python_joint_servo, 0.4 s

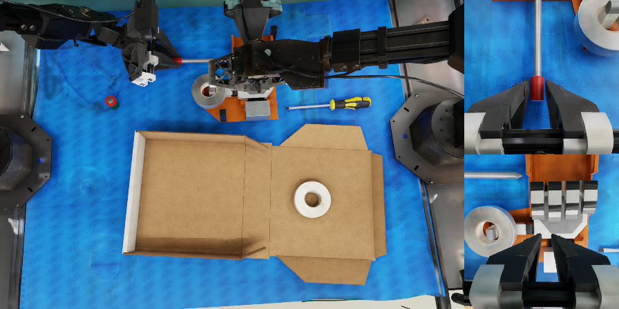R joints -9 16 8 -19 65 90, 127 -56 95, 31 -1 -95, -1 -100 0, 9. L joints 45 15 40 -89 33 124, 210 101 23, -4 -72 -70, -100 3 3, 13. Camera -170 -7 771, 20 -1 -98, -6 -100 0
right.servo_j([-0.152, 0.284, 0.137, -0.336, 1.131, 1.567])
right.gripper.move(0.009)
left.servo_j([0.785, 0.261, 0.696, -1.550, 0.569, 2.161])
left.gripper.move(0.013)

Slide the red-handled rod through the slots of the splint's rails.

right.gripper.move(0.010)
left.servo_j([0.784, 0.240, 0.694, -1.556, 0.548, 2.153])
left.gripper.move(0.000)
